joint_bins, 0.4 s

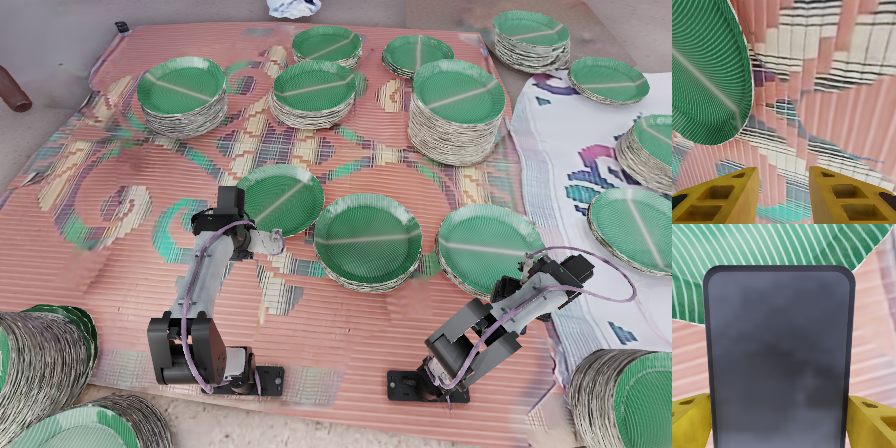R joints -56 77 61 -60 -11 -36, 177 -438 136, 28 -10 -95, -33 -95 0, 70. L joints 2 75 65 -57 0 93, 299 239 172, 40 1 -92, -92 3 -40, 27. Camera -185 -5 982, 57 2 -82, 3 -100 0

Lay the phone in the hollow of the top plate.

171 121 125 125 129 133 156 128 128 128 128 128 128 76
